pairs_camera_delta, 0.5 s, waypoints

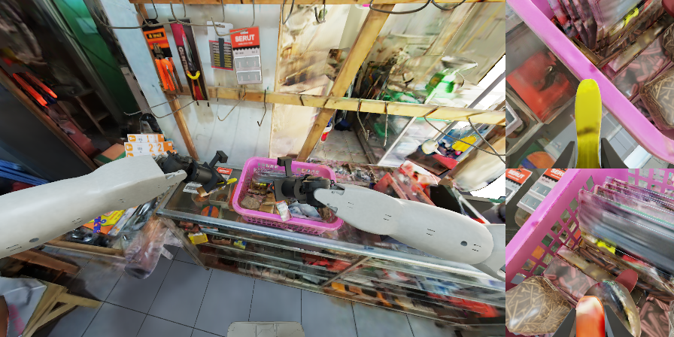R 79 68 600, -41 4 91, 90 -13 41, 17. L -115 53 633, 53 27 80, 58 57 -58, 17. Base. Head 0 46. Camera 679, -1 -70 -71

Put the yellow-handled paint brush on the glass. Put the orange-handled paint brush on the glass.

R: position x=-60 y=-3 z=-5 rotation rx=+1.8 ry=-4.2 rz=-7.4 grip=-17 | L: position x=-64 y=-5 z=+8 rotation rx=+0.9 ry=+1.5 rz=+1.3 grip=-17 | base forward=+0 left=+0 turn_left=+0.1
